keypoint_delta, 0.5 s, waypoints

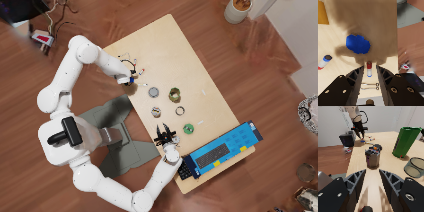R 13 1338 53, -30 51 81, 94 0 35, 36. L -237 1390 438, -7 94 34, -98 0 -20, 29. Camera 1407, 0 99 14, 100 0 0

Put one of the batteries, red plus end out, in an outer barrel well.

R500500500504500502496500499 L500503500505500499496500497
